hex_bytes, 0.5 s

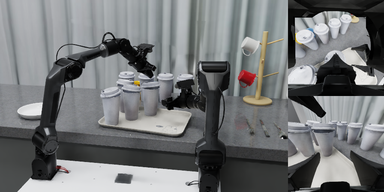R 128 421 1279, -55 22 81, 83 -2 56, 89. L 29 312 1333, 55 68 48, 66 -1 -75, 0. Camera 513, 0 30 95, 100 0 0

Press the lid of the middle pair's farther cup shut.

7B07269168D57FA7CA1A6800800800800800800FFD
